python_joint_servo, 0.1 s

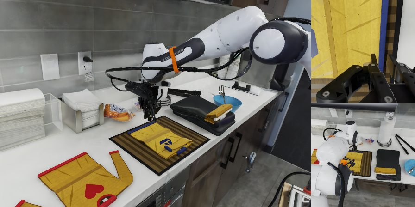R joints -7 39 1 -86 -3 125 93, 709 -81 67, -1 -2 -100, 99 -14 -1, 22. Camera 181 638 538, 52 -75 -41, -79 -60 11
arm.servo_j([-0.121, 0.676, 0.016, -1.496, -0.046, 2.186, 1.617])
arm.gripper.move(0.022)

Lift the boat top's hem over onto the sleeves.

arm.servo_j([-0.107, 0.695, 0.007, -1.470, -0.018, 2.179, 1.614])
